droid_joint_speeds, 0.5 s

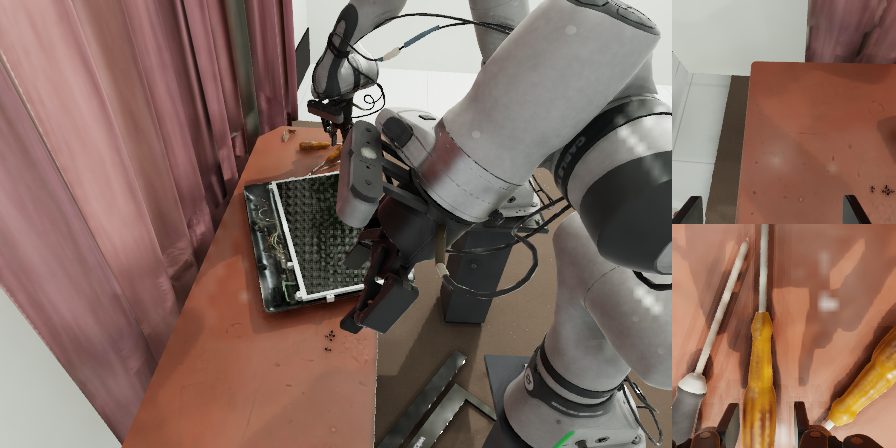R joints 2 24 -30 -140 32 158 -114, 402 -563 33, 1 -1 -100, 84 -54 2, 39. L joints 9 -64 4 -163 -1 128 12, 351 368 413, 49 2 -87, 0 -100 -3, 89. Camera 349 691 811, 4 -74 -67, -100 -5 0

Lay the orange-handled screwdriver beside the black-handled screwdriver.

[0.26, -0.44, -0.37, -0.05, -0.61, -0.28, 0.43, 0.56, 0.00, 0.00, 0.00, 0.00, 0.00, 0.00, 0.00, 0.00]
